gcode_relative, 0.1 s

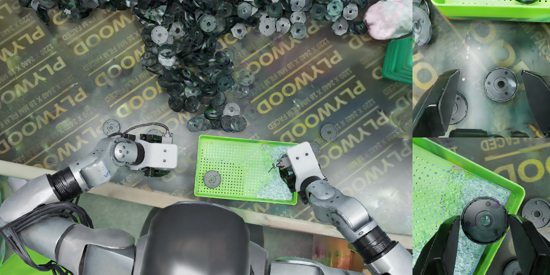R 194 -189 64, 44 22 -87, 46 -89 1, 43. L 175 100 50, 2 -54 -84, -100 -4 0, 59. Camera 147 18 878, 10 0 -99, 11 -99 2

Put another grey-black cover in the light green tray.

T1 G91 G1 X0.3 Y6.1 Z0.0 A0.1 B-0.1 C0.7 S27.8
T2 G91 G1 X1.6 Y5.5 Z-1.3 A-0.2 B0.0 C0.6 S59.1
